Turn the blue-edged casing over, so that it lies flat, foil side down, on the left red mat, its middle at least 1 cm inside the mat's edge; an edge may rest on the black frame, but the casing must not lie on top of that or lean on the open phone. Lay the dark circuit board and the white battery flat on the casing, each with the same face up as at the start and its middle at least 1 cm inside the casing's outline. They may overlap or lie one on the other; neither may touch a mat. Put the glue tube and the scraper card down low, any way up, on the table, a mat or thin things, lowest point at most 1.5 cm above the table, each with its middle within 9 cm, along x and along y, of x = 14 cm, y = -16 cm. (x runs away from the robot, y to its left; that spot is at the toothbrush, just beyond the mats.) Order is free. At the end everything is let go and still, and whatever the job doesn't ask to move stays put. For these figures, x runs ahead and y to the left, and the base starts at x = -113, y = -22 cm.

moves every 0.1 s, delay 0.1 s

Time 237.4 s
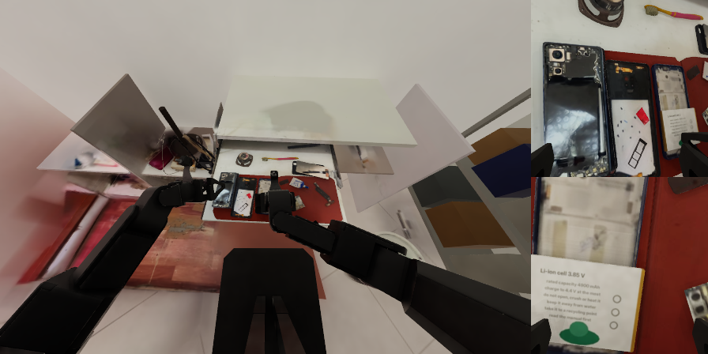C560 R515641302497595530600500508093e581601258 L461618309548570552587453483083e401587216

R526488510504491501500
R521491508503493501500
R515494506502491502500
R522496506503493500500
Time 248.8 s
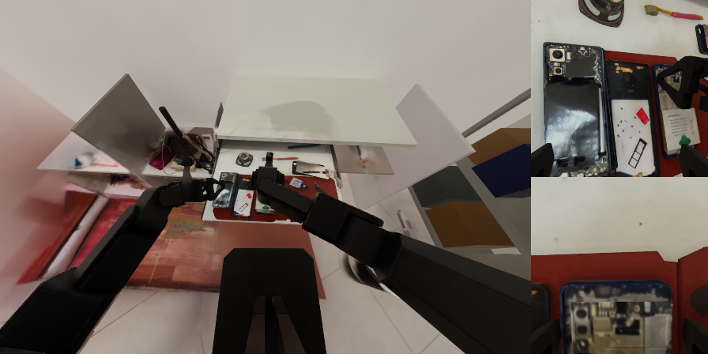C560 R508644325503595532600500491080e567595274 L461618309548570552587453483083e401587216

R501476503502496500500
R502473504502492501500
R507482503502487500490
R507490502502483500490
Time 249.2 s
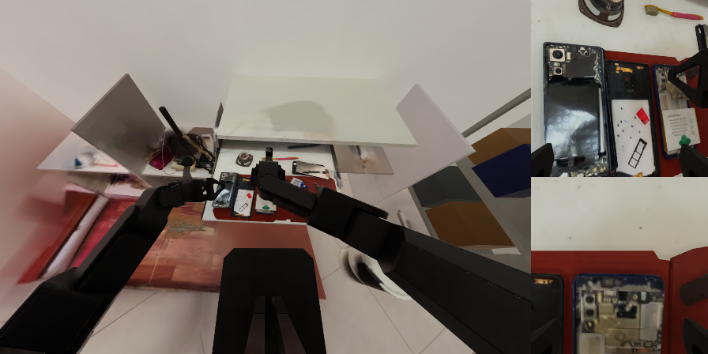C560 R508637326501595532600500498078e571592278 L461618309548570552587453483083e401587216

R507497498501482501494
R508497500501481501500e529487507
R509497500500482500492e528485509
R510494504502481499492
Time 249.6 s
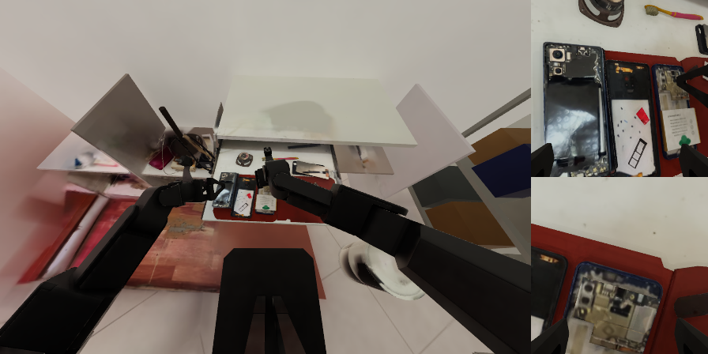C560 R510636325491595531597501524068e580589279 L461618309548570552587453483083e401587216

R507496501501481500495
R508498500501482500500
R509497501501482500492
R510497501501482500492
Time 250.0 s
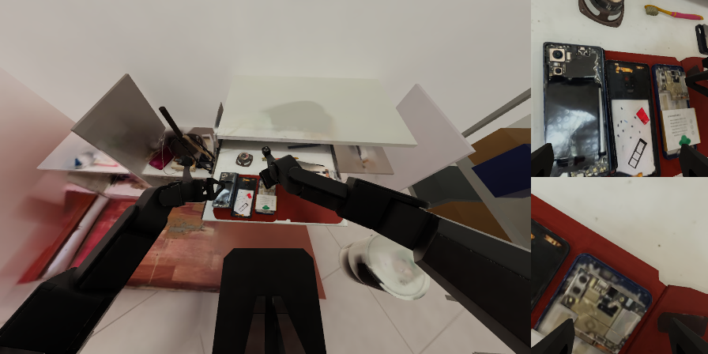C560 R512636326483594528587501550060e589583282 L461618309548570552587453483083e401587216

R510497501501482499495
R510498501500482499500
R509499501500482499492
R512501503501483499492
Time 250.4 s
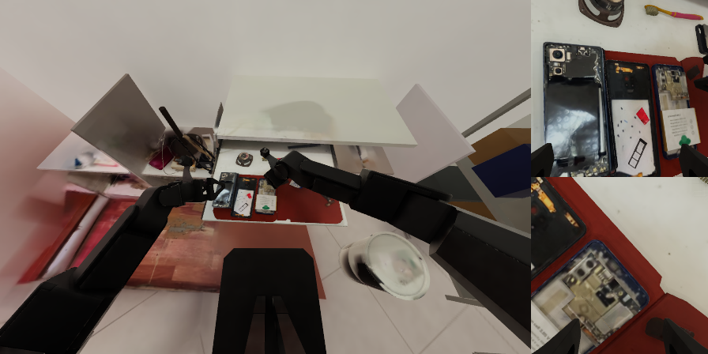C560 R513634326474594522569502573052e596577284 L461618309548570552587453483083e401587216

R514505503500484498495
R517507504500485497500
R515506505500484498493
R514506504499484498493
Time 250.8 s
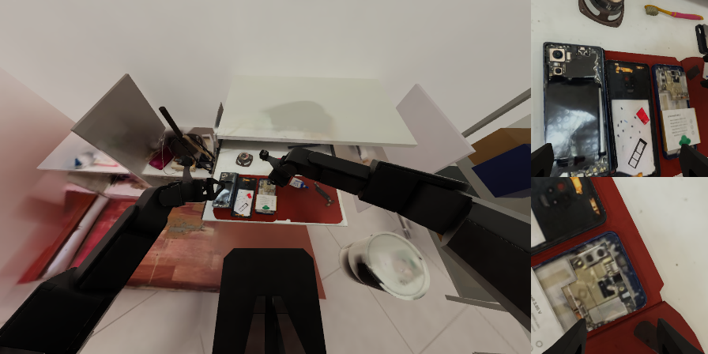C560 R514634326468593515546501589044e600571288 L461618309548570552587453483083e401587216

R516506506500485497500
R516507506500485497500
R517508506500484497500e501489507
R518509506500484497500e500489507
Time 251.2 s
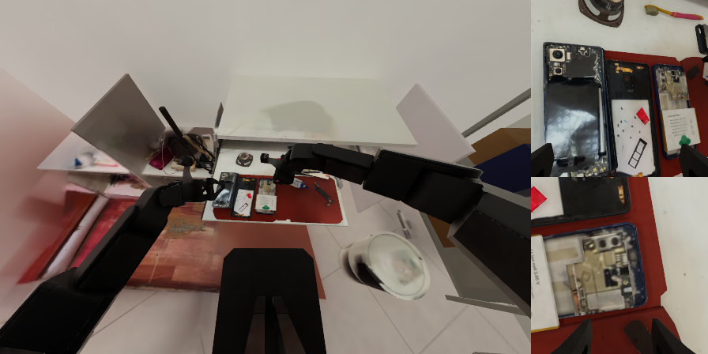C560 R516635326465594506520501598039e600565292 L461618309548570552587453483083e401587216

R516510507500485498500
R515509508501484498500
R514510507500484498500
R510510504500485498500
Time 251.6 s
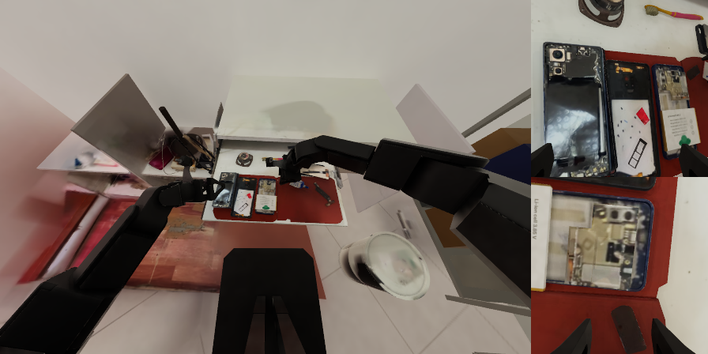C560 R521637327465594498494500600039e599561295 L461618309548570552587453483083e401587216

R507508504500491498500
R507507503500492498500
R507508502500489498500
R507507503500490498500
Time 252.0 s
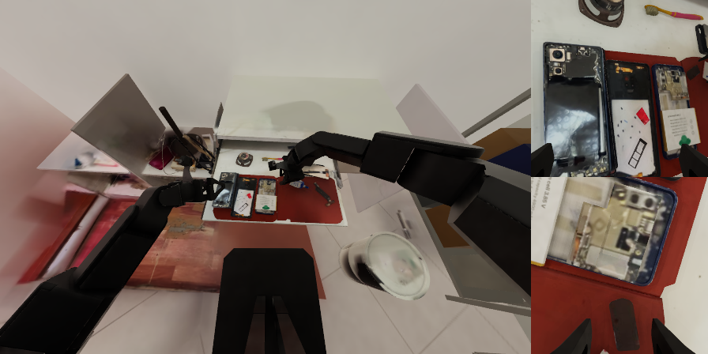C560 R523640327466594492476500597039e596558299 L461618309548570552587453483083e401587216

R505505504500491499500
R506505502500491499500
R505505502500496498500
R503503502
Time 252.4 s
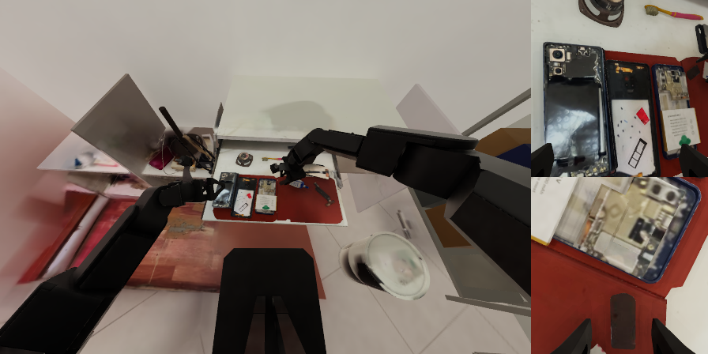C560 R525641328468594488463500593039e593556301 L461618309548570552587453483083e401587216

R501502500
R501502500
R501501500
R501501500
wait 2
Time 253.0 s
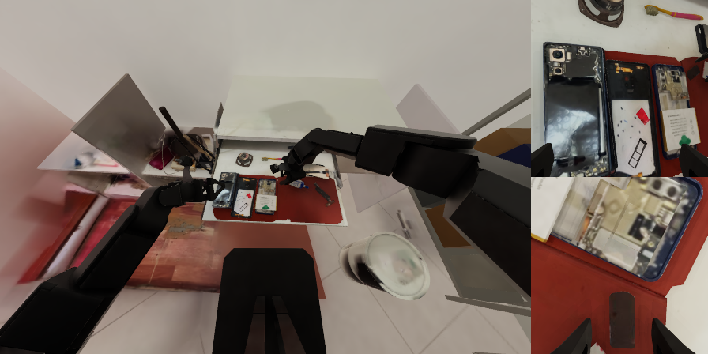C560 R525642328469594487463500593039e593555302 L461618309548570552587453483083e401587216

hold
hold
R500503500
R499506500
R500509500
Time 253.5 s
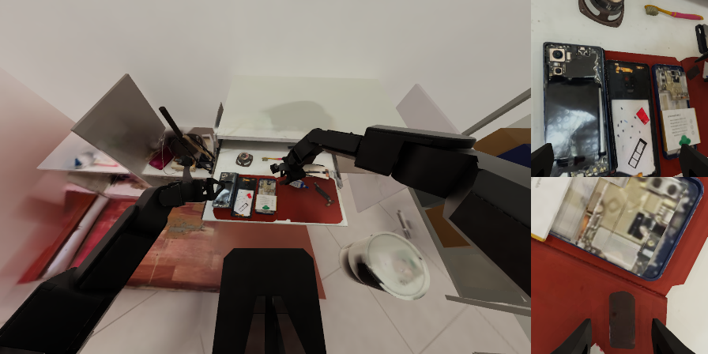C560 R525642328469594487463500593039e592556302 L461618309548570552587453483083e401587216

R500510499
R501509498
R502508497
R501509496
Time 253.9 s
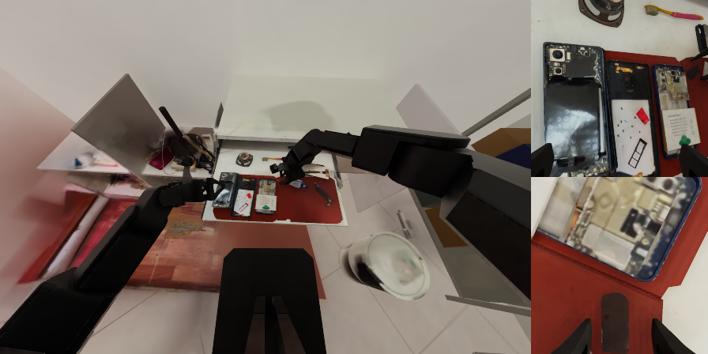C560 R525644329469594488463500593039e590556302 L461618309548570552587453483083e401587216

R501510495
R500510494
R501508493
R501507492
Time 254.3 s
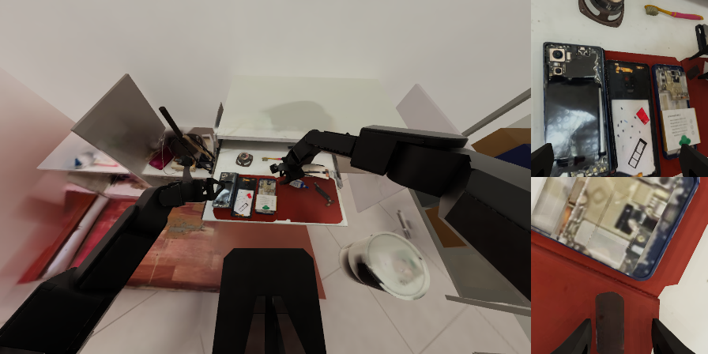C560 R525645330469594489463499593039e590556302 L461618309548570552587453483083e401587216

R501507492
R501507492
R501507492
R501506494
R501503497
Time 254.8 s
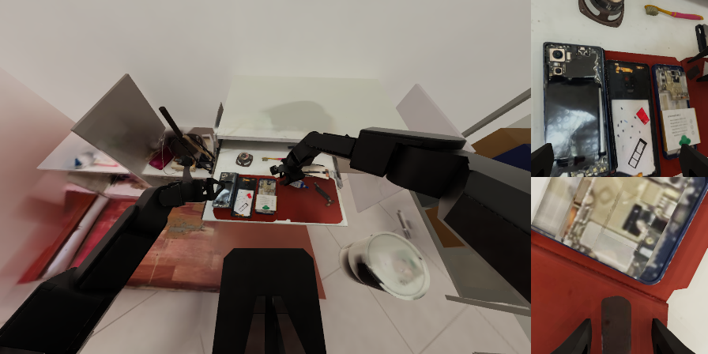C560 R525646329469594488463500593039e590557302 L461618309548570552587453483083e401587216

R501501498
R501502498
R500501498
R501501498
R501501498
R500501498
R500501498
R500501498
R500501498
R500501498
R500500499
R500499500
R500499500499499500461
R501499500499500500461
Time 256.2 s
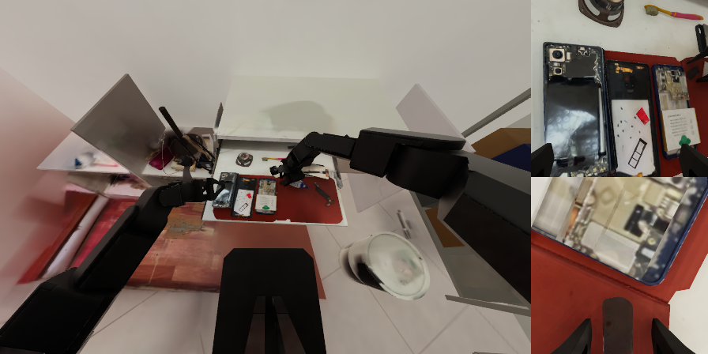C560 R525646329469594487463500593032e590557302 L461618309548570552587453483083e401587216

R502500502500500499475
R501499501500500499483
R501499501500500500483
R501499501500500500483
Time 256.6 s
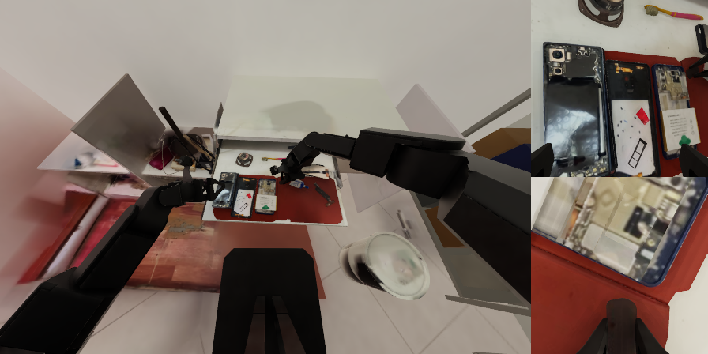C560 R525646329468594487463500593017e590557302 L461618309548570552587453483083e401587216

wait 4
R500495501
R501490501
R497480504
R494471508501501501490
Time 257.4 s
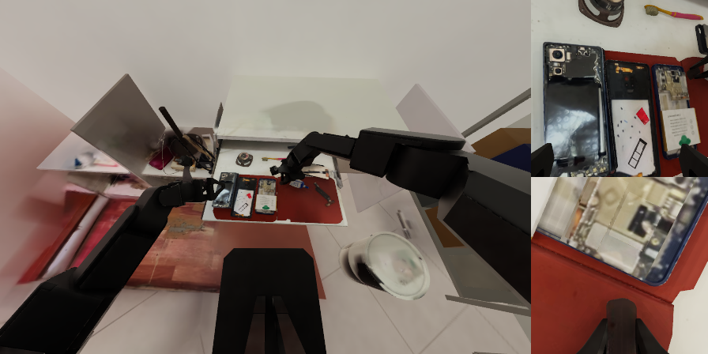C560 R525646328470594486464503593017e590557302 L461618309548570552587453483083e401587216

R482466518503503502490
R472463528504504503490
R464470533504505504490
R460480535504506503490
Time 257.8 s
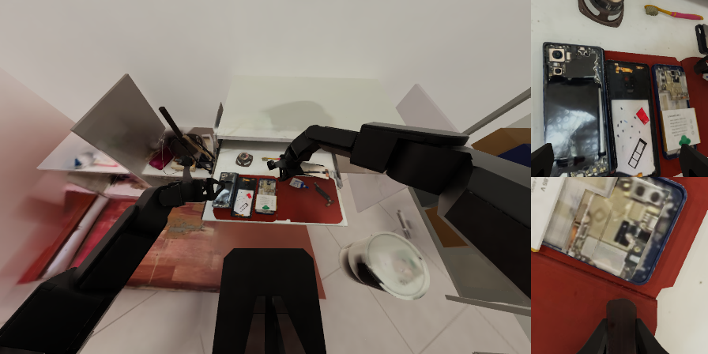C560 R521640330470594486468504595017e588555303 L461618309548570552587453483083e401587216

R471486530503507502490
R476491530502507501490
R478494531503507501490
R479494529503506501490
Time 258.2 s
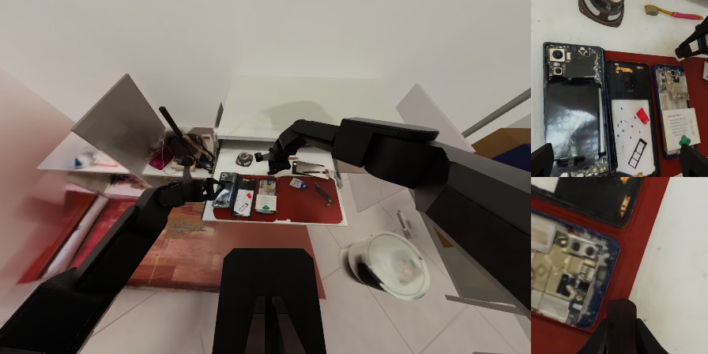C560 R511640338469594489475504597017e577555306 L461618309548570552587453483083e401587216

R483497521503504502490
R492500519503503501490
R496501516502503500490
R495501513
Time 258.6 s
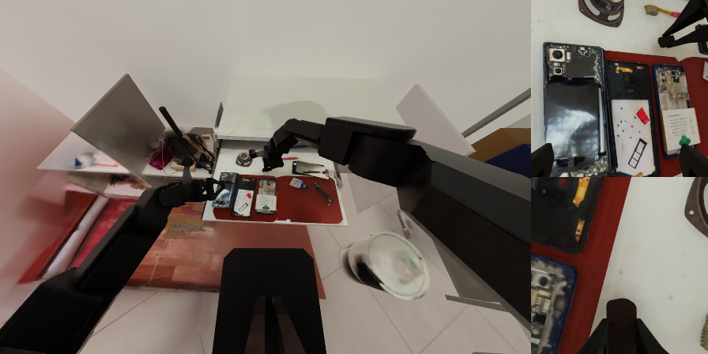C560 R506643343468594491480502598017e568555308 L461618309548570552587453483083e401587216

R493497510
R495497508
R497498507
R497500506
